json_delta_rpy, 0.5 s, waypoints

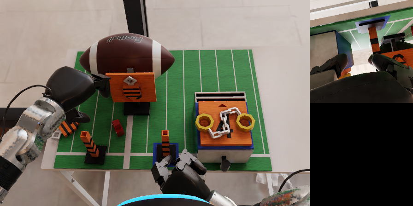R 259 -30 75, 87 -3 -49, 13 98 17, 41, tips -14 59 130, -15 108 127, -48 44 59. L 352 145 184, 12 -22 -97, 74 -62 24, 51, tips 12 56 125, 13 117 133, 47 44 55. Camera 3 -6 757, 52 3 -85, -3 -100 -5

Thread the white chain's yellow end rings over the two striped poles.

{"right": {"position": {"x": -14.7, "y": -40.9, "z": 25.1}, "rotation": {"roll": 13.1, "pitch": 12.4, "yaw": -10.5}, "grip": 0.53, "thumb": {"thumb_x": -0.2, "thumb_y": -1.5, "thumb_z": 0.2}, "index": {"index_x": -0.2, "index_y": 0.5, "index_z": 0.1}}, "left": {"position": {"x": 1.0, "y": -29.9, "z": -3.7}, "rotation": {"roll": -2.4, "pitch": 3.3, "yaw": 1.4}, "grip": 0.59, "thumb": {"thumb_x": -0.2, "thumb_y": 0.7, "thumb_z": 0.0}, "index": {"index_x": -0.3, "index_y": -1.2, "index_z": -0.2}}}
